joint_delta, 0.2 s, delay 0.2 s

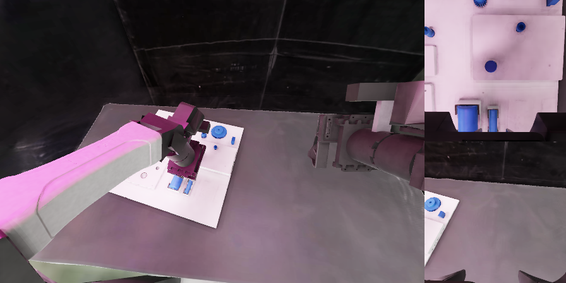R joints 1 72 70 -42 0 0, 330 -247 215, 73 1 -69, 1 -100 0, 74. L joints -25 106 82 -49 -2 -10, 331 93 67, 26 -9 -96, -27 -96 2, 32. Camera 117 -6 566, 57 5 -82, 4 -100 -3

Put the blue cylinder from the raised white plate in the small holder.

L518519560590510577499
